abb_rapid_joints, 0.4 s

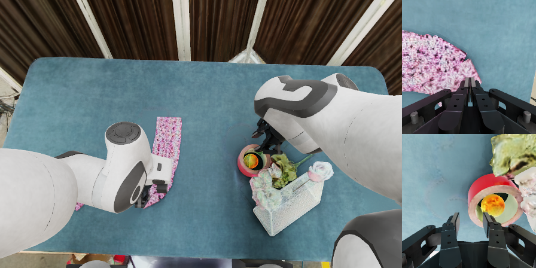R joints 9 6 -12 -147 39 143 2, 419 -221 87, -5 36 -93, -99 -12 1, 35. L joints -17 1 -9 -165 -11 151 31, 253 120 40, -26 2 -96, -96 1 26, 1. Camera 154 -39 846, 35 0 -94, 2 -100 1
T_ROB_R: MoveAbsJ [9.2,6.2,-11.7,-147.1,39.2,142.5,2.0], vmax, fine, tool0;
T_ROB_R: g_MoveTo 35.1;
T_ROB_L: MoveAbsJ [-16.5,1.3,-8.8,-164.7,-11.1,151.2,30.7], vmax, fine, tool0;
T_ROB_L: g_MoveTo 1.4;

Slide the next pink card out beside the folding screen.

T_ROB_R: MoveAbsJ [9.3,5.6,-11.8,-147.6,39.1,142.5,2.0], vmax, fine, tool0;
T_ROB_L: MoveAbsJ [-17.1,4.7,-9.2,-162.2,-14.0,151.0,32.0], vmax, fine, tool0;
T_ROB_L: g_MoveTo 0.0;
